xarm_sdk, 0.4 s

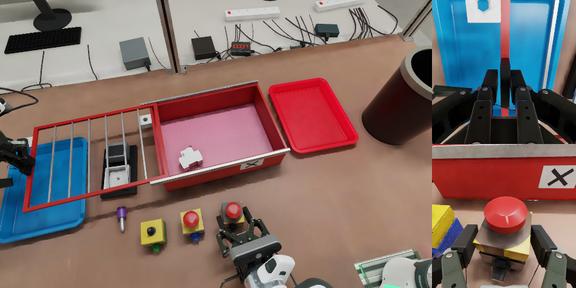R 286 -86 55, 91 12 -39, 11 -99 -4, 70. L 554 495 149, 0 0 -100, 3 -100 0, 17. Camera 143 -7 790, 47 -10 -88, -22 -98 -1
right.set_servo_cartesian([286.4, -85.6, 54.6, -174.5, -66.6, 1.4])
right.set_gripper_position(723)
left.set_servo_cartesian([554.3, 495.3, 149.2, 179.9, 0.0, 2.0])
left.set_gripper_position(172)

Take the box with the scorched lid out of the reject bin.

right.set_servo_cartesian([293.6, -86.6, 51.9, -173.1, -68.1, 0.2])
right.set_gripper_position(315)
left.set_servo_cartesian([554.4, 495.2, 149.2, 179.9, 0.0, 1.9])
left.set_gripper_position(167)
